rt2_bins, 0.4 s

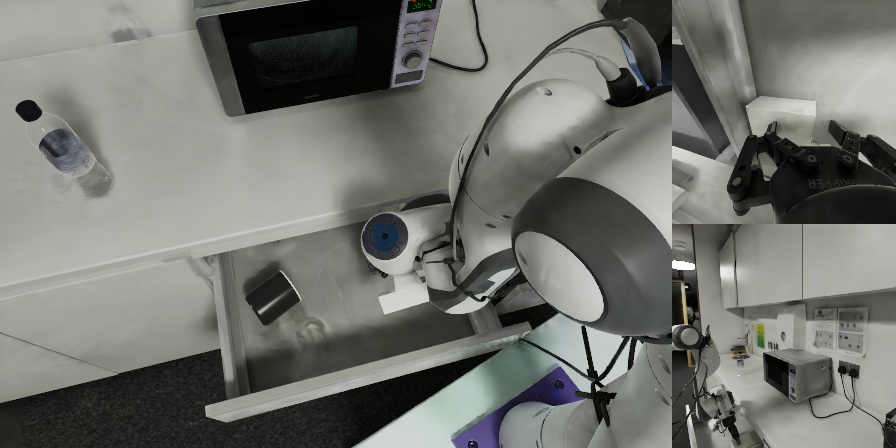R 413 -7 238, 11 -34 -93, 30 91 -30, 88. Camera 170 305 1118, 40 -23 -89, -50 -86 -1

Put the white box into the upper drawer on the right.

0 97 137 128 135 150 128 0
